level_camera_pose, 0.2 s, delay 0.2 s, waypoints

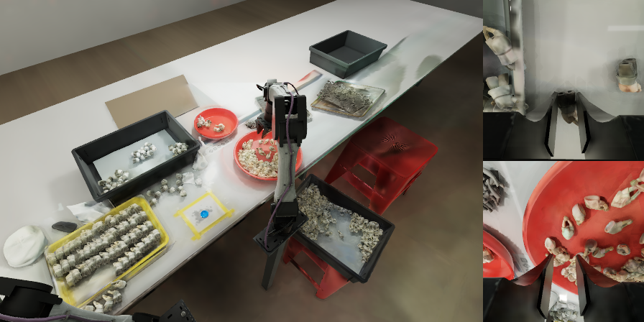R 90 766 823, -3 98 21, 58 18 -79, 28. L -668 817 123, -28 90 35, 76 -2 65, 23. Camera 837, 0 76 65, 100 0 0
R523692456497598521558518421028 L333704281472590535576498565023

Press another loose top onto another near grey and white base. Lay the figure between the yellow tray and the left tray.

R523696448499600507558506419027 L333704281472589535576498565000
